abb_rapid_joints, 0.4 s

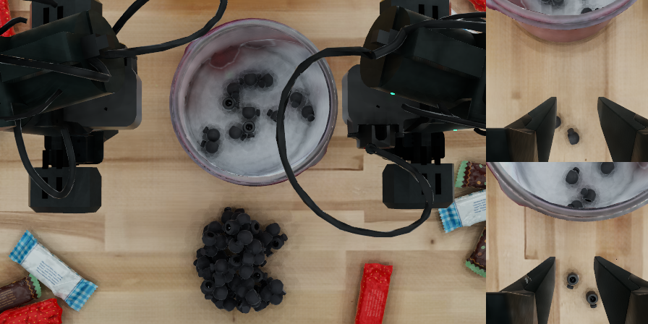R joints -14 89 58 -39 -5 -13, 62 -137 84, -1 33 -94, 100 1 -1, 28. L joints 13 92 60 -39 5 12, 60 126 88, -1 -34 -94, -100 0 1, 30. Camera 2 -1 713, 2 -1 -100, 0 -100 1
T_ROB_R: MoveAbsJ [-13.8,89.4,57.7,-39.3,-5.2,-12.8], vmax, fine, tool0;
T_ROB_R: g_MoveTo 28.3;
T_ROB_L: MoveAbsJ [12.8,92.2,59.9,-39.2,4.9,11.6], vmax, fine, tool0;
T_ROB_L: g_MoveTo 30.2;

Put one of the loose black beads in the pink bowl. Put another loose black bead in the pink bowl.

T_ROB_R: MoveAbsJ [-13.9,89.8,55.9,-40.1,-4.6,-13.1], vmax, fine, tool0;
T_ROB_L: MoveAbsJ [13.1,90.6,56.3,-40.0,4.5,12.0], vmax, fine, tool0;
T_ROB_L: g_MoveTo 30.9;
